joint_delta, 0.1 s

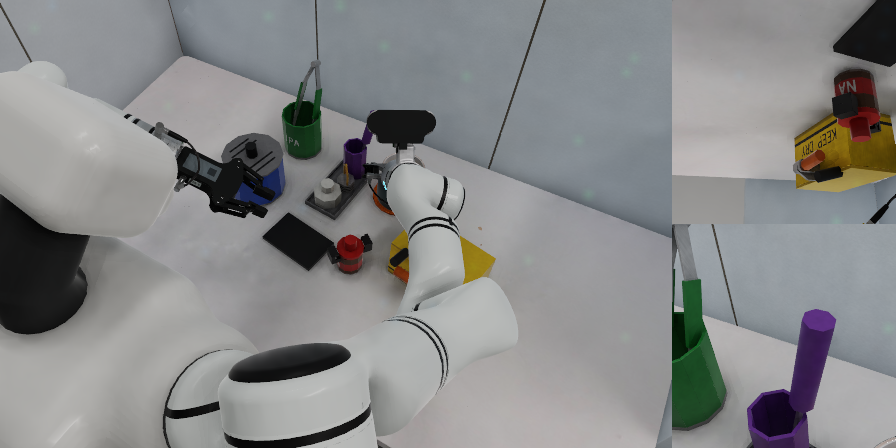R joints 51 113 -106 -43 -124 -31 162, 561 -25 87, 59 46 -66, 55 -83 -9, 25. L joints -10 -86 110 93 68 53 79, 318 57 199, 24 -88 -41, 97 26 0, 27. Camera -61 -293 835, 51 30 -81, 51 -86 0

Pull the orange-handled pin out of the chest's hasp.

R470469494385436436597501 L500500500500500500500499
